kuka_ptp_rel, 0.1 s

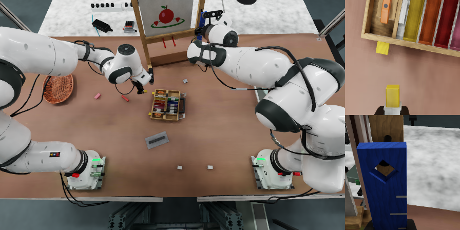R joints 69 37 -38 -102 57 191 -24, 725 -146 298, 85 18 -50, 21 -98 1, 30. L joints 2 16 -37 -132 20 144 33, 430 223 99, 2 1 -100, -100 -9 -2, 17. Camera -58 18 928, 36 1 -93, 0 -100 -1

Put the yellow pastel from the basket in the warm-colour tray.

R: GRIP(0.0)
L: PTP_REL {A1 -1.30, A2 1.05, A3 -0.14, A4 1.39, A5 0.72, A6 -0.78, A7 -0.25}
L: GRIP(0.2)
